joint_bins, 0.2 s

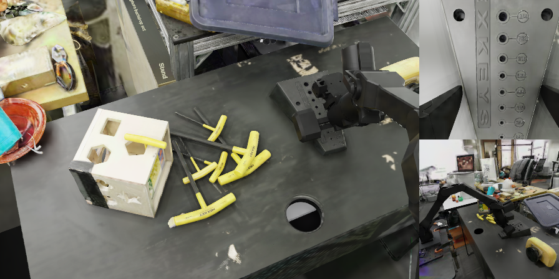R joints -24 133 97 -33 -6 -15, 480 -198 28, 37 -5 -93, -14 -99 0, 75. Camera 95 264 783, 51 -24 -83, -42 -91 0

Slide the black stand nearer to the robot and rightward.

128 128 128 128 128 128 218
